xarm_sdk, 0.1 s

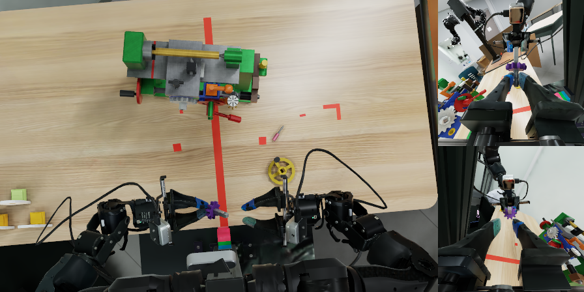R 128 -49 249, 3 100 1, 90 -3 44, 21. L 148 33 227, 0 -100 -3, -88 1 -48, 9. Camera 175 0 1470, 8 -1 -100, -9 -100 0
right.set_servo_cartesian([128.3, -48.9, 249.2, 88.3, -63.8, -180.0])
right.set_gripper_position(190)
left.set_servo_cartesian([148.4, 33.1, 227.0, -93.3, -61.1, -176.9])
left.set_gripper_position(85)

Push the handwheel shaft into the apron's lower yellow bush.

right.set_servo_cartesian([128.1, -48.7, 249.3, 88.6, -63.8, -180.2])
right.set_gripper_position(192)
left.set_servo_cartesian([143.8, 28.1, 223.8, -92.2, -62.5, -178.4])
left.set_gripper_position(0)
